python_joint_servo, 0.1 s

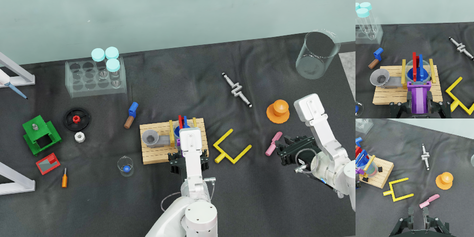R joints 49 75 -65 -125 95 35 -31, 444 -209 173, 66 26 -71, 37 -93 0, 17. L joints -12 3 46 -103 -47 36 66, 476 5 100, 84 0 -55, 1 -100 0, 27. Camera 86 69 1083, 44 -5 -90, -11 -99 0
right.servo_j([0.860, 1.316, -1.134, -2.185, 1.665, 0.604, -0.544])
right.gripper.move(0.017)
left.servo_j([-0.203, 0.058, 0.800, -1.802, -0.815, 0.635, 1.152])
left.gripper.move(0.027)

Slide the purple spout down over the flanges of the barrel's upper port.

left.servo_j([-0.199, 0.059, 0.810, -1.775, -0.802, 0.606, 1.143])
left.gripper.move(0.000)
